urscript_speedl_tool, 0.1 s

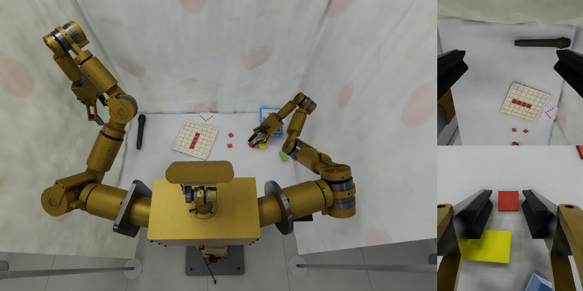R 188 1228 648, -55 79 -27, -43 0 90, 35. L -524 855 597, -3 100 0, -4 0 100, 91. Camera 1248, -1 89 46, 100 1 0

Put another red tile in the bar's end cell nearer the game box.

speedl(in_tool([-0.010, 0.006, 0.005, 0.00, 0.00, 0.00]), a=5) # right
rq_move(155) # right
speedl(in_tool([0.000, 0.000, 0.000, 0.00, 0.00, 0.00]), a=5) # left
rq_move(0) # left
